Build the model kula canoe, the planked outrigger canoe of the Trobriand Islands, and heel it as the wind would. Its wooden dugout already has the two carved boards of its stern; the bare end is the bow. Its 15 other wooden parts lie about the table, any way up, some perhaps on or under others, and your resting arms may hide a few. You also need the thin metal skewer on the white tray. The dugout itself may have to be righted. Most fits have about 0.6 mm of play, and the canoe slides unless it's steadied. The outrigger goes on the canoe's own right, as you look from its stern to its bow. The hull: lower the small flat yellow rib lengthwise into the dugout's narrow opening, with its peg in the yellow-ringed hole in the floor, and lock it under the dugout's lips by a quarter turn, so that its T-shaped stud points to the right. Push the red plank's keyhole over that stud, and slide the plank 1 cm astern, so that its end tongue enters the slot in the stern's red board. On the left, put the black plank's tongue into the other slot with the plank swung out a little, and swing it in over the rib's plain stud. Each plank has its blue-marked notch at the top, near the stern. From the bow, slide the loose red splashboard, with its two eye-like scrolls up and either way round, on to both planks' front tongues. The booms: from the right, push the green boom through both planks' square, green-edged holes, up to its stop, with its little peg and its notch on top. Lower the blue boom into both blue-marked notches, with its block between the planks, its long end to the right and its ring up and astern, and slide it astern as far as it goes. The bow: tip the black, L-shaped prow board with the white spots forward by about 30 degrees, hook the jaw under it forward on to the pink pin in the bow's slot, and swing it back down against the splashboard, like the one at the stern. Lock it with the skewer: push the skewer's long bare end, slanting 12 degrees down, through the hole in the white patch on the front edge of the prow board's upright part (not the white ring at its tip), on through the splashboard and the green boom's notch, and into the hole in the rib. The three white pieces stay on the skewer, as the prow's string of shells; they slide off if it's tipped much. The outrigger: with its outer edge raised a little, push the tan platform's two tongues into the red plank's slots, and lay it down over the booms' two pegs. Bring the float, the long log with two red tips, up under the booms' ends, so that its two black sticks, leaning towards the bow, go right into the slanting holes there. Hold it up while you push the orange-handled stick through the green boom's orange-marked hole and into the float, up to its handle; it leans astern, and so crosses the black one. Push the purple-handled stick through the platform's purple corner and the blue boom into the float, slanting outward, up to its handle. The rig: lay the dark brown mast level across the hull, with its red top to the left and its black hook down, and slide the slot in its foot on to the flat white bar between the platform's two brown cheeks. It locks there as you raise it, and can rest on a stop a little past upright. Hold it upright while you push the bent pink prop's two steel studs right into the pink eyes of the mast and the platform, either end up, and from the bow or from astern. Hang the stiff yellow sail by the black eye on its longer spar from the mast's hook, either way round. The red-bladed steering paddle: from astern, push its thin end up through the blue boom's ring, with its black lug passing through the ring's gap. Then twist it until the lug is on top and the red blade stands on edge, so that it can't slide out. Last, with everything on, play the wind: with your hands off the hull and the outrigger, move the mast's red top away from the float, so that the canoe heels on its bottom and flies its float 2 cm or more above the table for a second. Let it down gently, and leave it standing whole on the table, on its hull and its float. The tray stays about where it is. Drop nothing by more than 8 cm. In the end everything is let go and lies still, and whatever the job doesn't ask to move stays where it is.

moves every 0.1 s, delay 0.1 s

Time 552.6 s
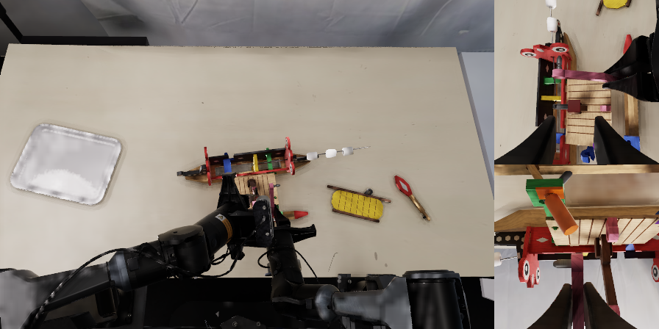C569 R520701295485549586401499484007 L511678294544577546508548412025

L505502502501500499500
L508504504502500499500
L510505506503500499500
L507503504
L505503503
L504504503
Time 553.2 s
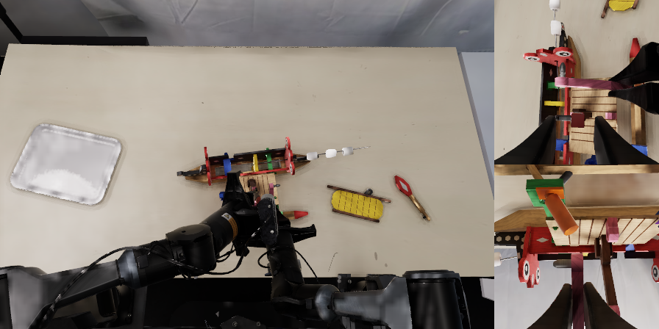C569 R520701295485549586401499484007 L514679296544576548508550414025

L504505504
L503504503
L502503503
L502503504
L501502503
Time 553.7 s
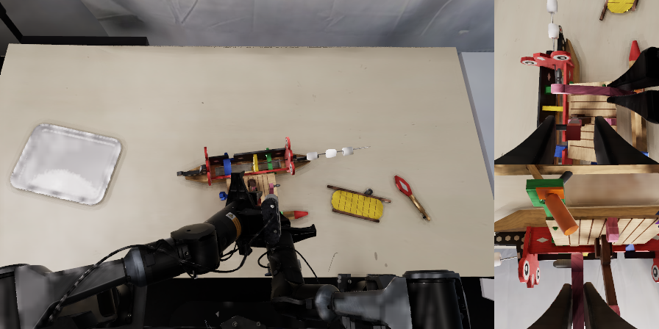C569 R520701295485549586401499484007 L516681297545575548507550414025

L500501502
hold
hold
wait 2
L500500501500500499475
L500500501500500499475
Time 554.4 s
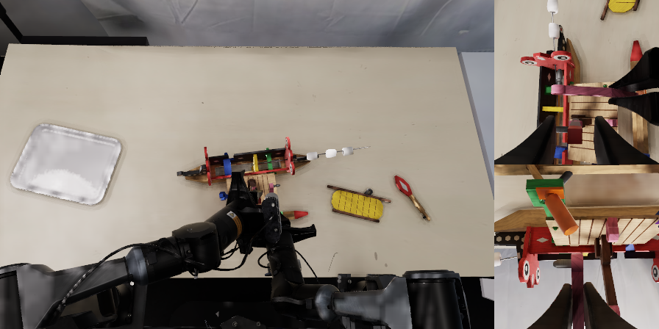C569 R520701295485549586401499484007 L516681297545575548508550414018

L500500500500500500490
L500500500500500500493
L500500500500500500493
L500500500500500500493
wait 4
L499497506495500499493
L498494511490500499493
L497492515487501499493
